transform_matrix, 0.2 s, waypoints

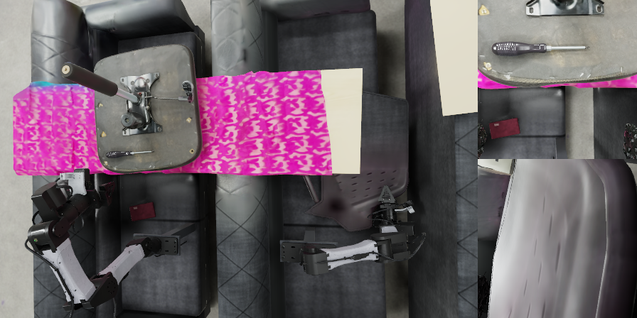R 202 -660 15, 95 -1 -30, -28 -32 -90, 94. L 270 351 682, 46 -3 -89, -1 -100 2, 94. Camera 336 -348 1607, 1 24 -97, -1 -97 -24
right matrix: 0.089 -0.285 0.955 0.202 -0.947 -0.322 -0.008 -0.660 0.310 -0.903 -0.298 0.015; gripper: 0.094
left matrix: 0.887 -0.010 0.462 0.270 0.002 -1.000 -0.025 0.351 0.462 0.023 -0.887 0.682; gripper: 0.094

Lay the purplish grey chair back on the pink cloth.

right matrix: 0.072 -0.268 0.961 0.209 -0.960 -0.281 -0.007 -0.661 0.272 -0.921 -0.278 0.031
